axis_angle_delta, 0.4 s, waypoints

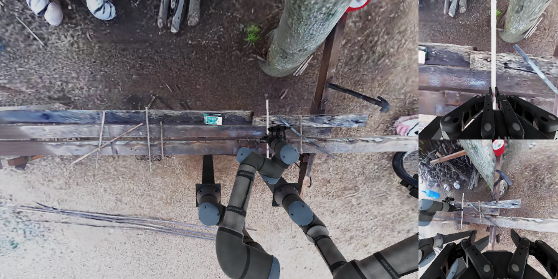R 288 -575 400, 32 38 -87, 12 -93 -36, 88. L 404 -94 56, 8 0 -100, 9 -100 0, 11. Camera 618 251 1147, -21 -1 -98, -1 -100 1

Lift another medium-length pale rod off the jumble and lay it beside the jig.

right position: 0.0 0.0 0.0; rotation: -0.71 -0.45 0.54 0.1
left position: 0.0 0.1 -3.1; rotation: 0.63 0.76 -0.15 0.2; gripper: 0.0
